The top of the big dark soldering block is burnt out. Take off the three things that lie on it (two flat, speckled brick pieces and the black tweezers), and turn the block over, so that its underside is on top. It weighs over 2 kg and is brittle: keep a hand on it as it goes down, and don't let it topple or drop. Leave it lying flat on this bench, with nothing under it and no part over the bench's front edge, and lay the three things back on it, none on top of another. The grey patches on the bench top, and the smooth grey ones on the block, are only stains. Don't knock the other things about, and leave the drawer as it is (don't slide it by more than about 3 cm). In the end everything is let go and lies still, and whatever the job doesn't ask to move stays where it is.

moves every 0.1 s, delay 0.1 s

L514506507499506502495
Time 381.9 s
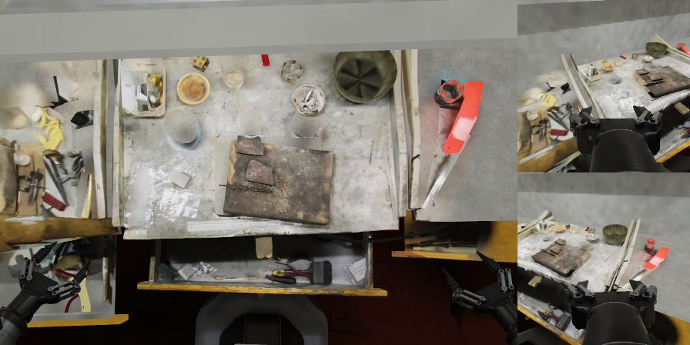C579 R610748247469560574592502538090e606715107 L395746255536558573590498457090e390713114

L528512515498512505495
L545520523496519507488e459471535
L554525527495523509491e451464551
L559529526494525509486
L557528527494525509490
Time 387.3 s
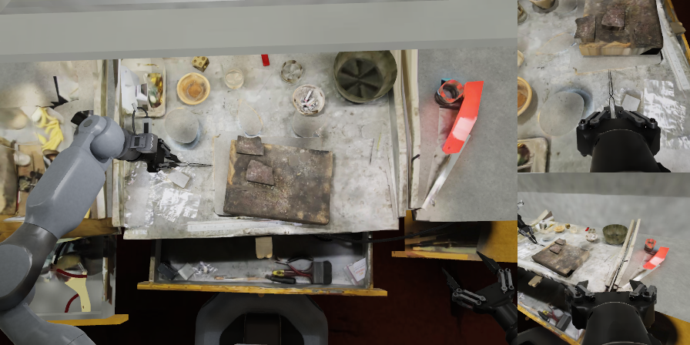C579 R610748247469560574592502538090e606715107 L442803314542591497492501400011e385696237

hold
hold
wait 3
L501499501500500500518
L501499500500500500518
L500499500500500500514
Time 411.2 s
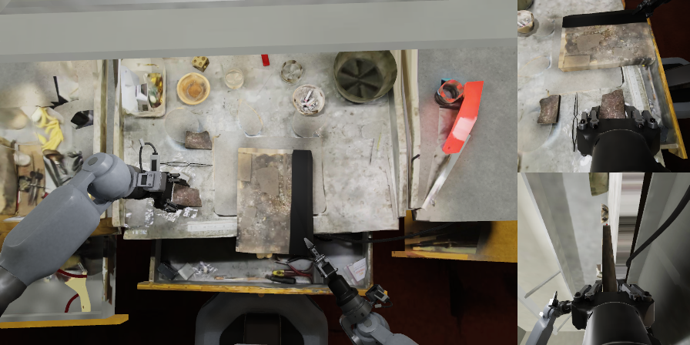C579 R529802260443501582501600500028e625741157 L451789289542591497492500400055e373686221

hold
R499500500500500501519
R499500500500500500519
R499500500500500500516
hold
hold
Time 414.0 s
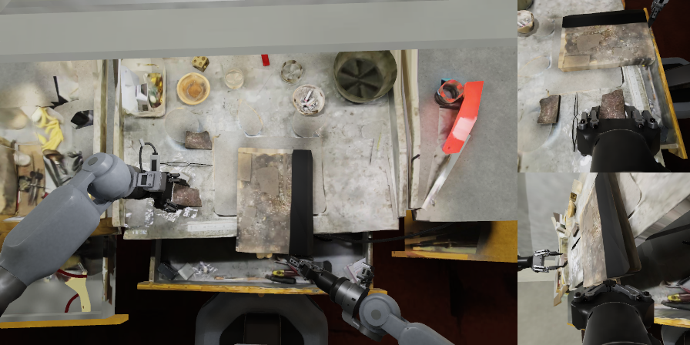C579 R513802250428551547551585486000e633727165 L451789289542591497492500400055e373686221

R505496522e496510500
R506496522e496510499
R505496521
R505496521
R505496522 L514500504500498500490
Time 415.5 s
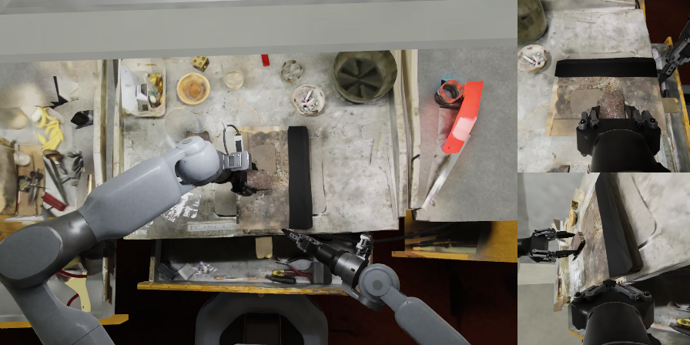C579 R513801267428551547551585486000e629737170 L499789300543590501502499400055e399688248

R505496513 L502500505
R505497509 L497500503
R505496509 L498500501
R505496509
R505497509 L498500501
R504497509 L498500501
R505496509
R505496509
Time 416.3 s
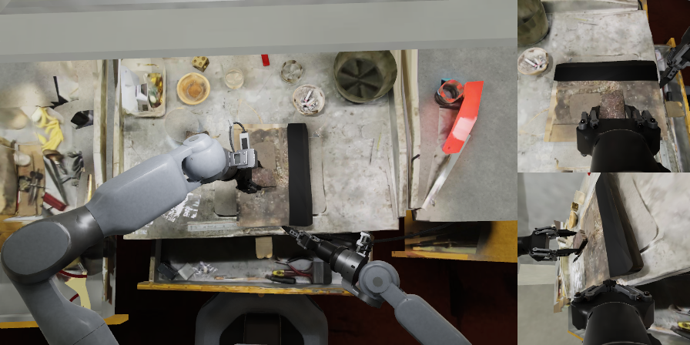C579 R513800269428551547551585486000e629736171 L501789301542591501503500400055e401687250

R505497509
R504497509
R505497509
R505496509
R506492493 L497508502
R507488478 L493517503500501500490
R516480459500500500534 L494520501
R525474448499499500534 L498518499e506499504
R533471449500499499540 L501510499500501500518e507493504
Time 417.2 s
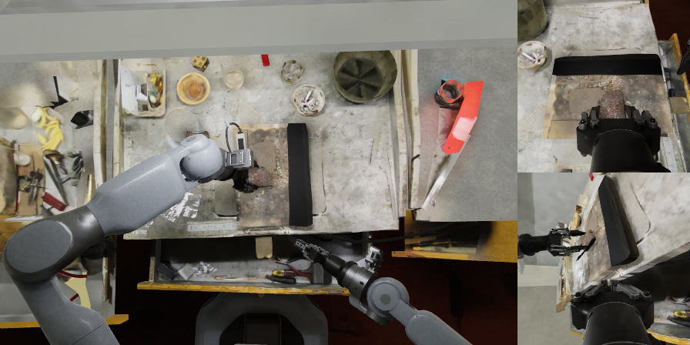C579 R519794259429550550550586487017e634721168 L499795302542591501503500400055e401688250

R533471450499499500540 L500503500500501500518
R527480460499499499540 L497486502500500500515
R520488469498499499538 L495471503500500500505
R510494483498499500523e493464518 L476471516501502500500e493476492
R504500494499500499511e497486511 L459479526501503500500e492480491
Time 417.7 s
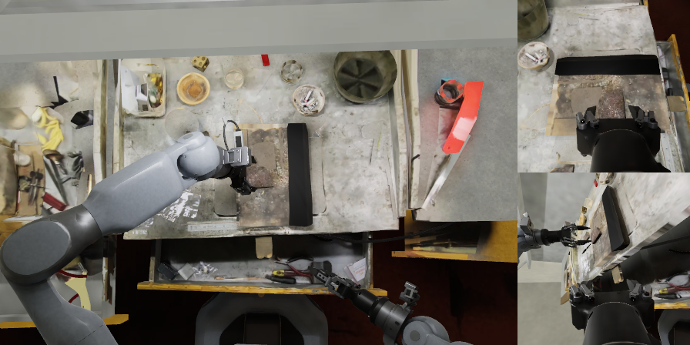C579 R533782240428549549550586487083e638677174 L496789303543590500501500400072e402684250

L442494536501501501500
L441502536500501500500
L440506535500502501500
L439507535
L441507535500501501500
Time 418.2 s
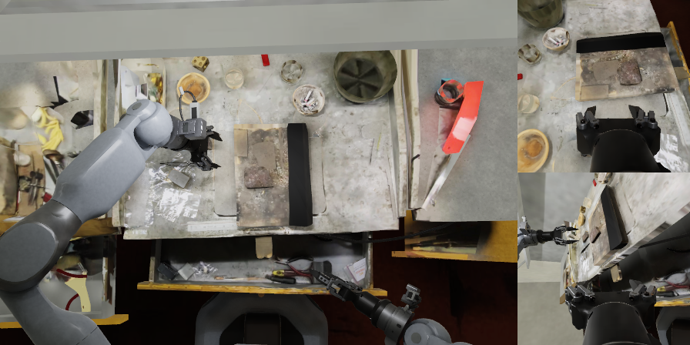C579 R533782239429550549550585487089e637674176 L470786319543590498495500400072e399681248

L441507534500502501500
L454506528
L465505521501500501500
L483504510
L494503503
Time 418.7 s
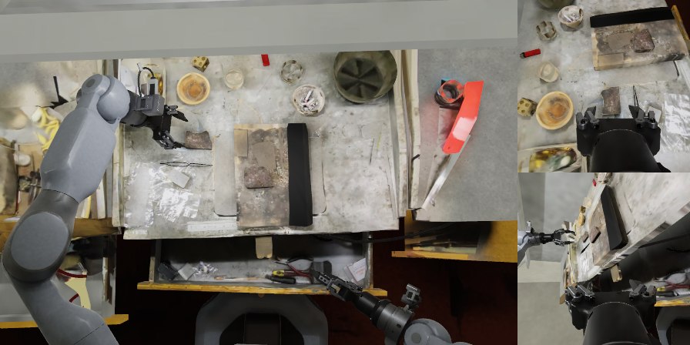C579 R533782239429550549550585487089e637674176 L448788332542591498493501400072e402686250

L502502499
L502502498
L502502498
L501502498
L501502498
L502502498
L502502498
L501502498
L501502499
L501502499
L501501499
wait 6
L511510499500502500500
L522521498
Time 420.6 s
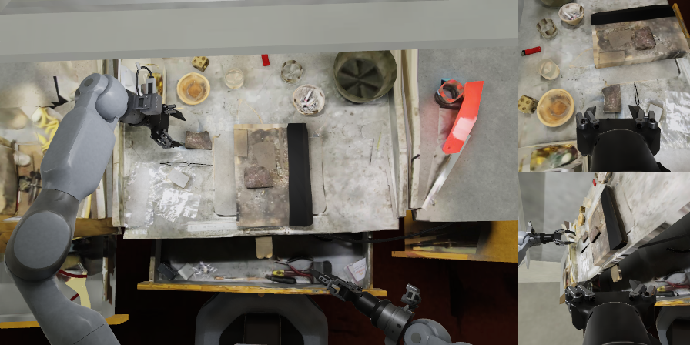C579 R533782239429550549551585487089e637674176 L448789333542591498492501400072e403688251

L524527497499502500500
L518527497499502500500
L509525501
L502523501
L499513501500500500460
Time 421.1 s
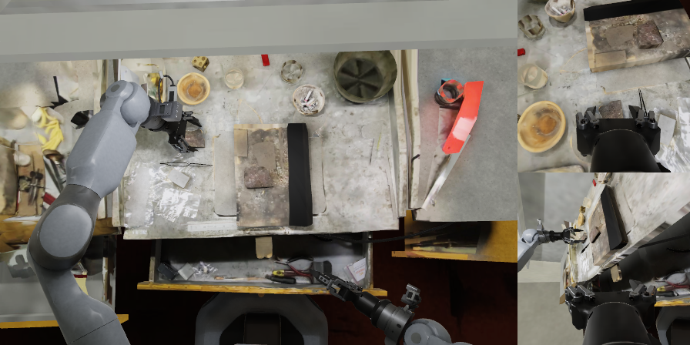C579 R533782239429550549551585487089e637674176 L456801332542591495489500401072e408694254

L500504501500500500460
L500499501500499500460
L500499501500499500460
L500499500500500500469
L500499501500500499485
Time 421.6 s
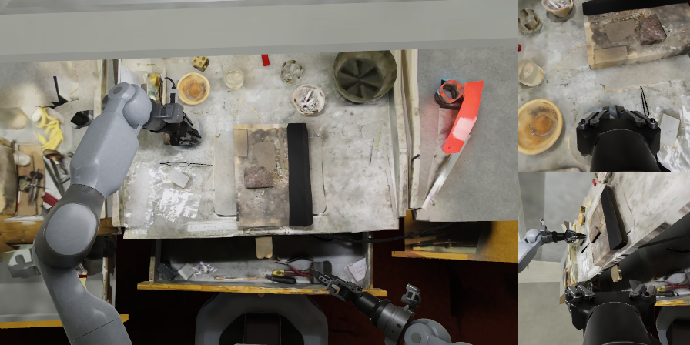C579 R533782239429550549551585487089e637674176 L456804332542591495489500401015e409696255

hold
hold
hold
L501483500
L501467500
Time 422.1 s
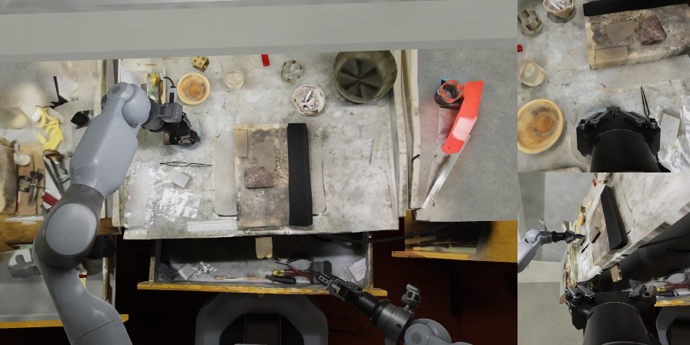C579 R533782239429550549551585487089e637674176 L456803332542591495489500401000e409695255

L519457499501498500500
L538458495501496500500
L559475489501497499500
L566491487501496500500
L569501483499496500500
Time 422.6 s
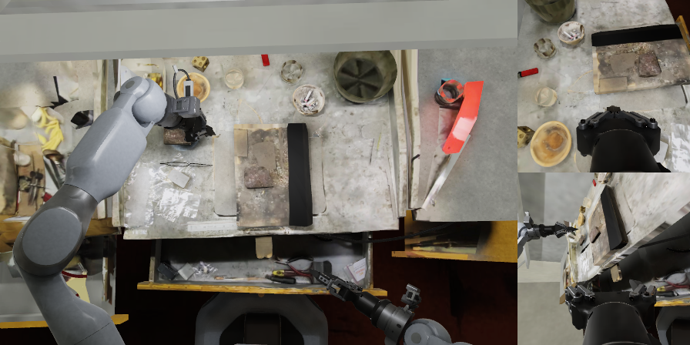C579 R533782239429550549551585487089e637674176 L469787331542591499495501400000e407685253

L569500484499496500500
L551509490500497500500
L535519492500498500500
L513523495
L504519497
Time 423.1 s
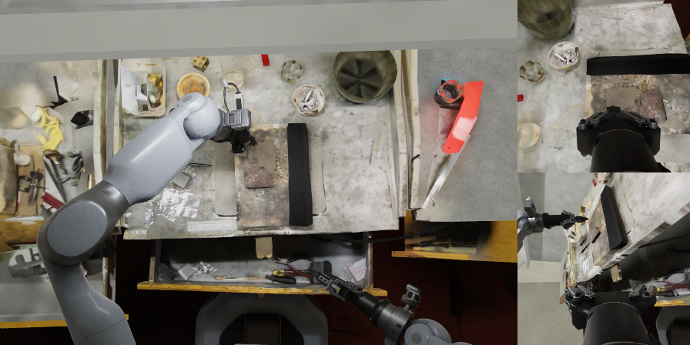C579 R533782239429550549551585487089e637674176 L498793324542591501502500400000e416686258

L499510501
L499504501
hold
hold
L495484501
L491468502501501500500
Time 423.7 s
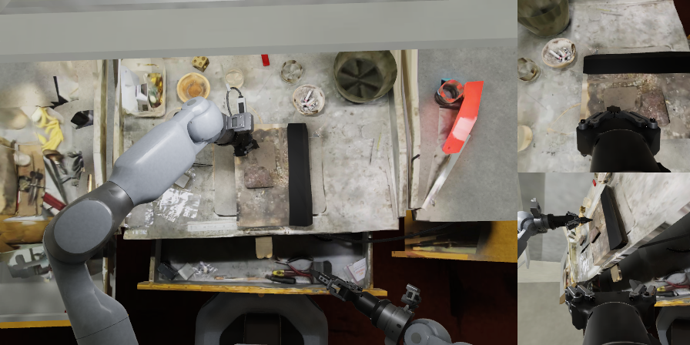C579 R533782239429550549551585487089e637674176 L499796324542591501502500400000e416688258

L466469507501502500518
L444481509501503500518
L428496511500502501531
L428502512500502501521
L428503512500502501528
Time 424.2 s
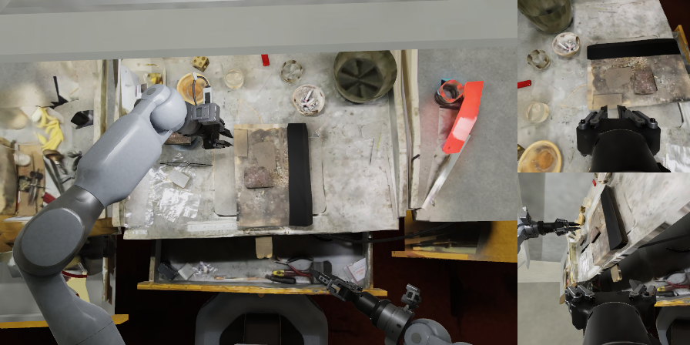C579 R533782239429550549551585487089e637674176 L477786326543590498496500400027e407683253

L428504511500502501519
L428506511500502501528
L428506511500502501519
L441505509500501501520
L455504507500500501511
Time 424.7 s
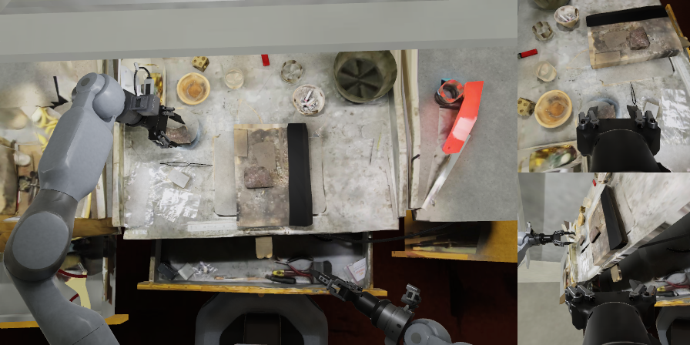C579 R533782239429550549551585487089e637674176 L443788332543590495489500401066e402687250

L478502504500500500506
L493501502
hold
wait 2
L507511504501497509500
L514522508501493517500
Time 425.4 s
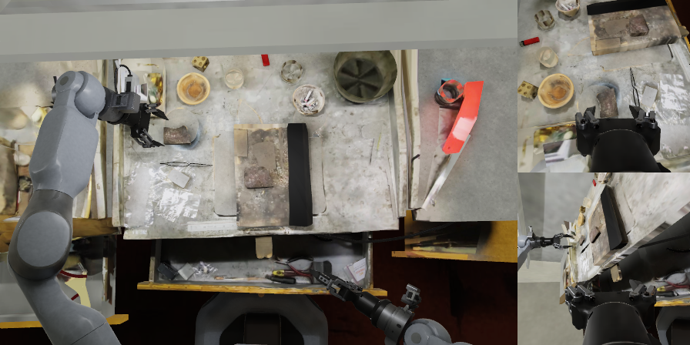C579 R533782239429550549551585487089e637674176 L434790334540592497491500400074e402690251

L518525504500495515500
L511525502500497511500
L500524501500498507500
L500523498500499503500
L497514499500499502460
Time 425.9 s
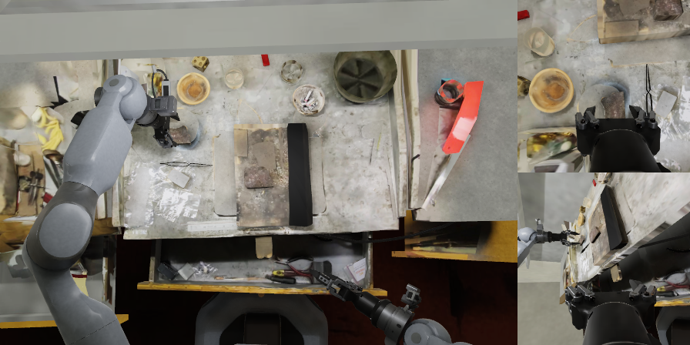C579 R533782239429550549551585487089e637674176 L441801336522598500498501400074e409689255

L496505499500500501460
L497500501500500501460
L497500501500500501460
L497500501500500500460
L498501500500500500460
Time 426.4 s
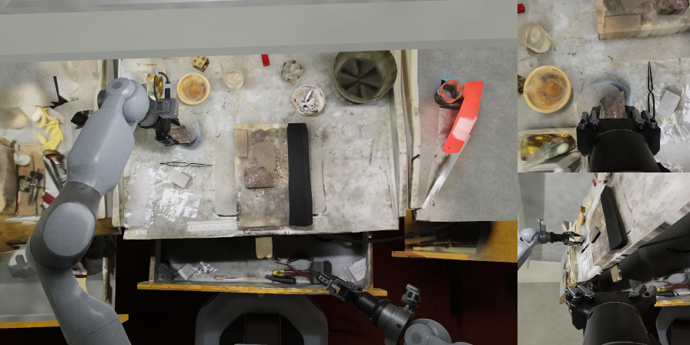C579 R533782239429550549551585487089e637674176 L441803336521598500498500400053e410690255

L498484500
L498467500
L518457499
L538459495501499501490
L559477488
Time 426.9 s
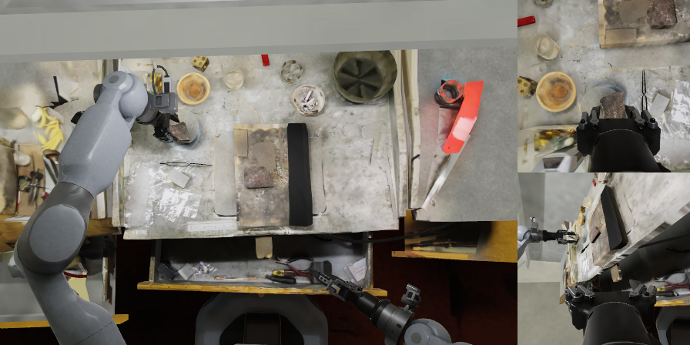C579 R533782239429550549551585487089e637674176 L444792335521598500500500400053e409684254

L568491487500500499490
L570499484
L568499486500500500490
L568499487
L569499487500499500490
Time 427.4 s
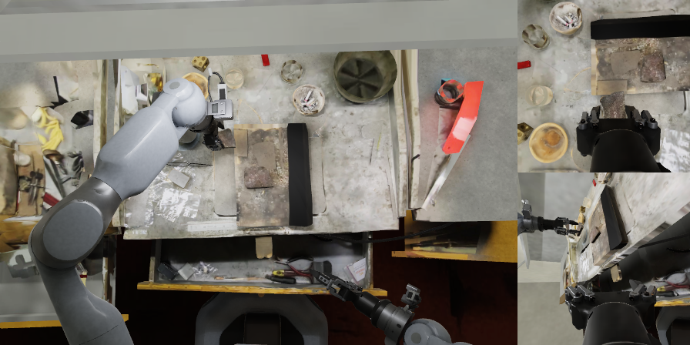C579 R533782239429550549551585487089e637674176 L478788328521598500501500400053e418679257

L553510489
L537521492
L515523496
L504518500
L498509503
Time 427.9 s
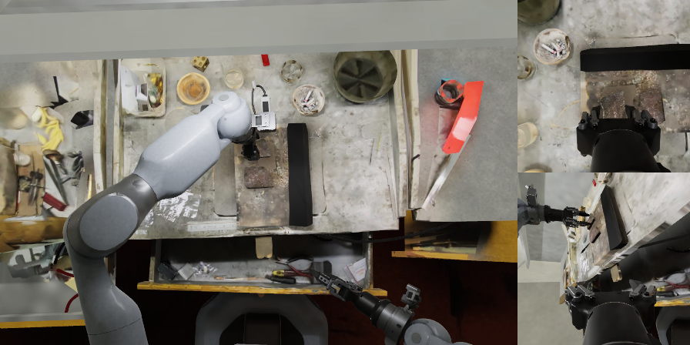C579 R533782239429550549551585487089e637674176 L498795323521598500501500400053e428683261

L499503502
hold
hold
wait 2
L499500500500500500518
L499500500500500500518
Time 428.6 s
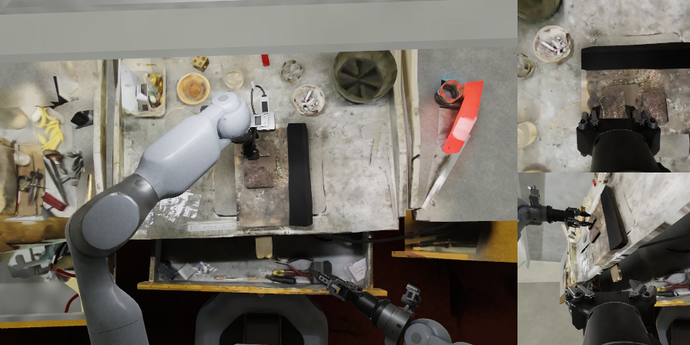C579 R533782239429550549551585487089e637674176 L498796324521598500502500400054e429684261

L499500500500500500515
L499500500500500500505
hold
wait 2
L496483500
L492467499
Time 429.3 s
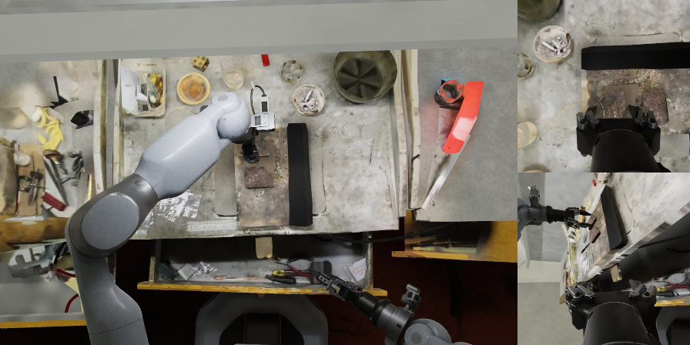C579 R533782239429550549551585487089e637674176 L498796324521598500502500400070e427684261

L467469497501501497491
L445481492501502494491
L430496487499501494486
L433501486499502494490e450496473
L433503487499502493486
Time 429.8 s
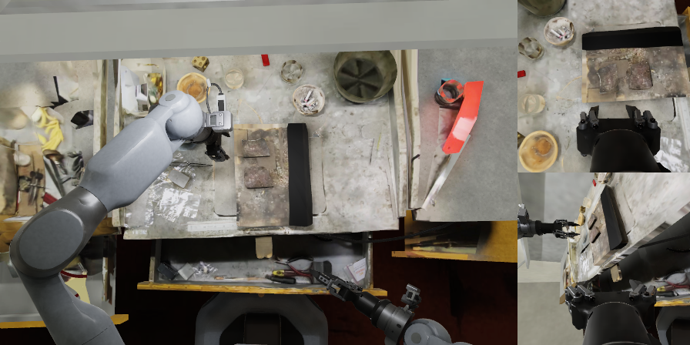C579 R533782239429550549551585487089e637674176 L475786321529596500499500400057e407678252

L430503488500502494490
L431503489500502494485
L433503488499502494490
L445503493500500495490
L458503495500499497494
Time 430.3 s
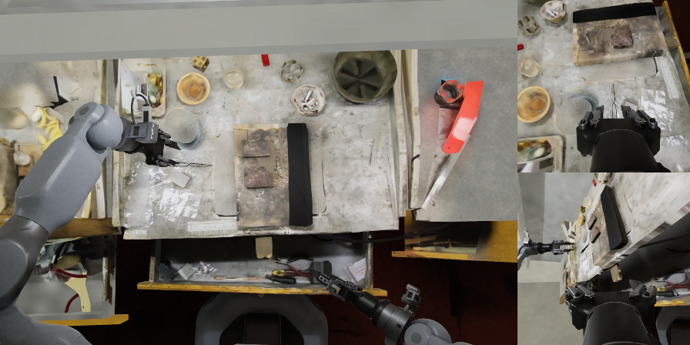C579 R533782239429550549551585487089e637674176 L441788316540591498494501400037e388680239

L480501496
L493501499
hold
hold
L512510499
L523520498499501500500
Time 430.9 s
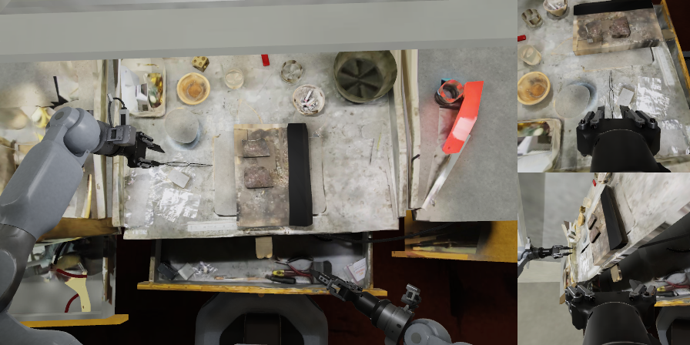C579 R533782239429550549551585487090e637674176 L434789315542591499495501400033e385682236

L525526496
L519527498
L510525499
L505522500
L502512501500500499467
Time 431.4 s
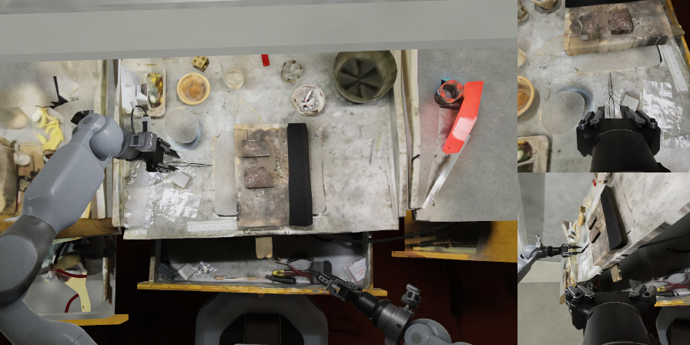C579 R533782239429550549551585487090e637674176 L442802314542591497494500400033e389686241

L501503501500501499467
L501499502501500500479
L502499501501500500490
L502499500500500500490
L500498501500500500490
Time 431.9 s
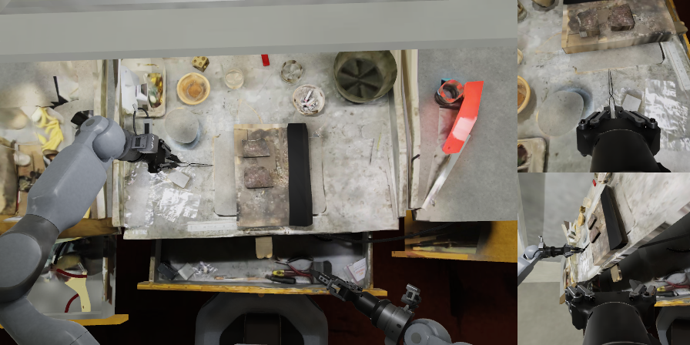C579 R533782239429550549551585487090e637674176 L442804314542591497493500400011e389687241

L500483501
L500467501
L517458495
L534458486501499500490
L553473476500499499490
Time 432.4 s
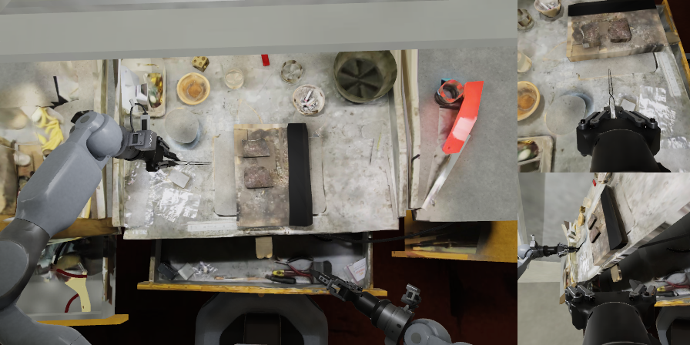C579 R533782239429550549551585487090e637674176 L445793312542591498494500400011e387682238

L561488473500498499490
L563498467
L564497467500500499490e505503506
L564497469500499499490e508504509
L564499467
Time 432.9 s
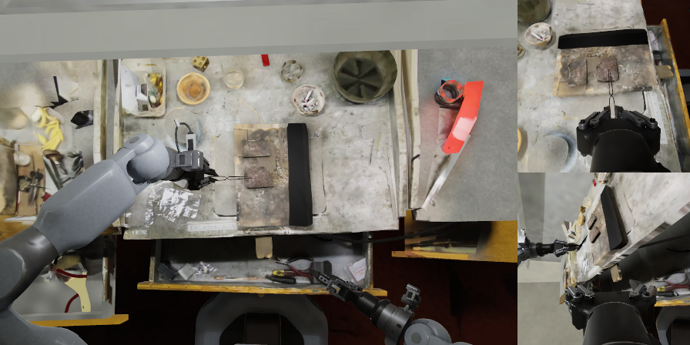C579 R533782239429550549551585487090e637674176 L474788299542591501499501400011e388679239

L563500466499500500490
L562500467500499500490
L547510474
L531520481499500499490e523500517
L512522491e519494512
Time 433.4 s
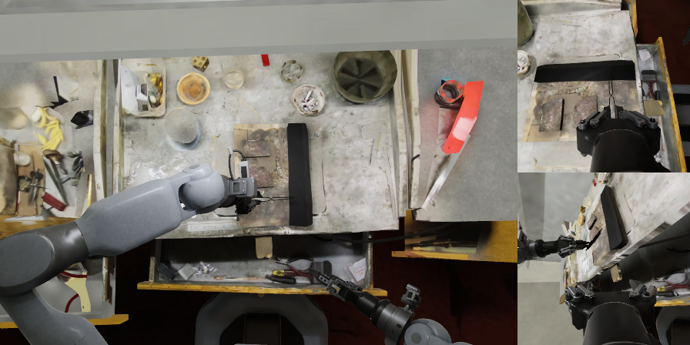C579 R533782239429550549551585487090e637674176 L500789286543590502501502400011e396682246

L500518497
L498508502
L500503501
hold
hold
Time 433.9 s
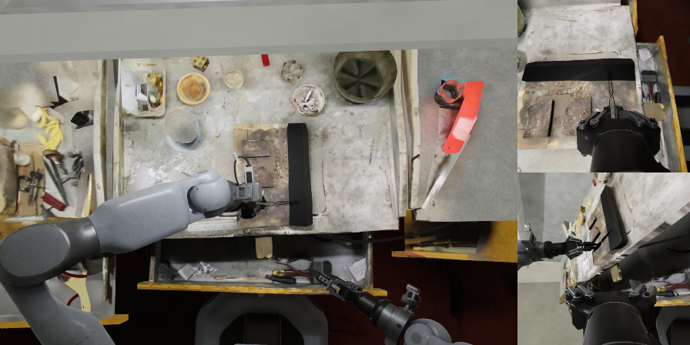C579 R533782239429550549551585487090e637674176 L503796284543590501502500400011e401681249

hold
L500500500500500500518
L500500500500500500518
L500500500500500500514
hold
hold
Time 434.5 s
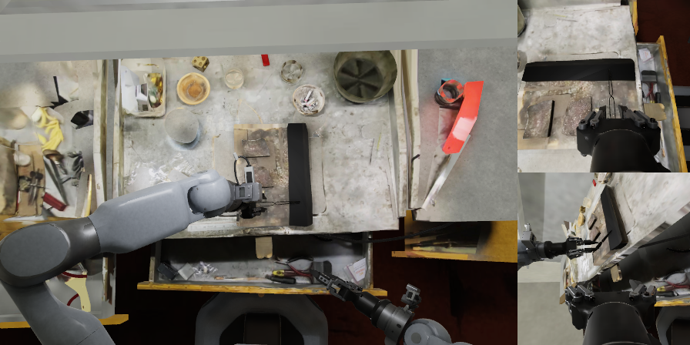C579 R533782239429550549551585487090e637674176 L503796284543590501502500400027e401681249

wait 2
L498485501
L496471501
L479460507501502498524
L463458510500505496524e476468472
L449466516500504496540e472474468
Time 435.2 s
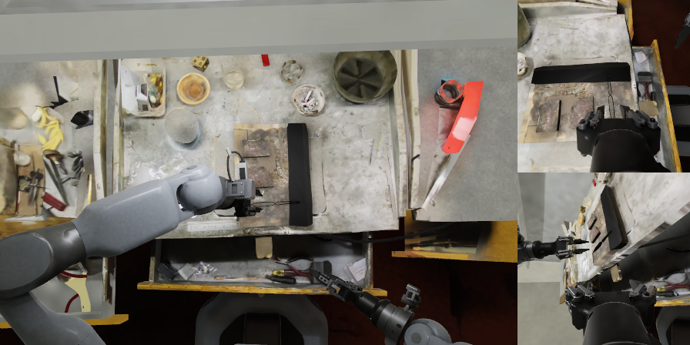C579 R533782239429550549551585487090e637674176 L498785284545589499499499400041e396675244

L443474519501504496530
L454483514501502497531
L466487511501501498518
L485492505500501499510
L493497505
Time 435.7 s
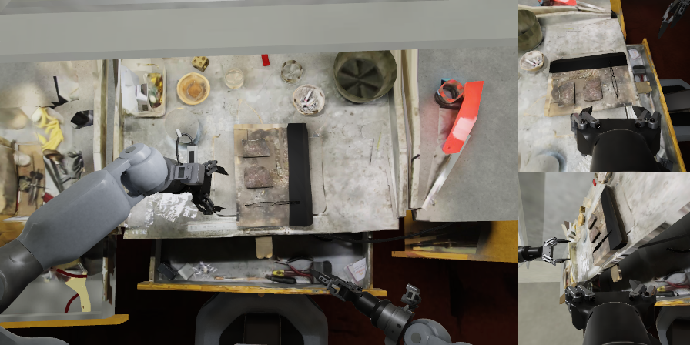C579 R533782239429550549551585487090e637674176 L477775290550587496492500400088e385670232

hold
hold
hold
hold
hold
